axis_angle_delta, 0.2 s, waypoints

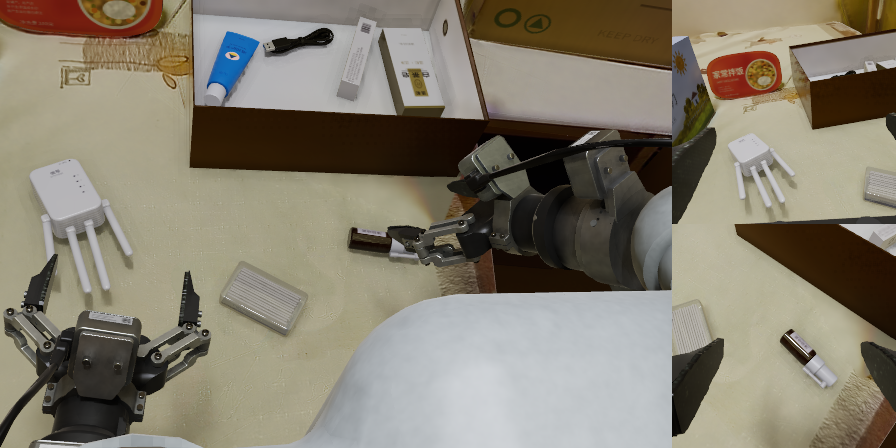R 387 -70 162, 55 35 -75, 59 -81 5, 86. L 305 217 210, 96 -13 -25, -14 -99 -2, 100. Camera -24 208 829, 49 -24 -84, -12 -97 20

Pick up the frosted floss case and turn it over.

right position: -1.6 2.7 -1.7; rotation: -0.18 0.30 0.94 6.4; gripper: 8.1
